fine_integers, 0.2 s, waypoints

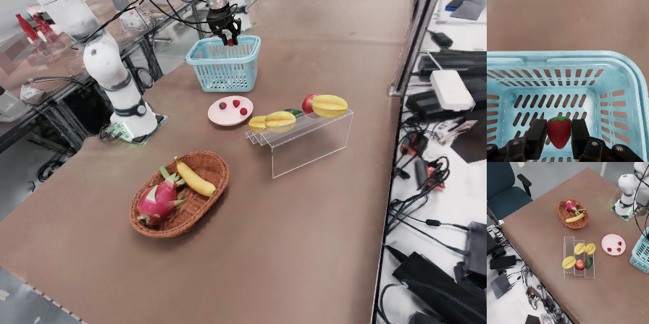R 266 442 205, -6 29 -95, 98 19 0, 28. Camera 880 -591 706, -38 57 -73, 90 41 -15
26624,44179,20465,-18369,-22355,-2831,2787

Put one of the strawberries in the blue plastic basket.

26482,45228,17609,-18344,-22342,-2910,3
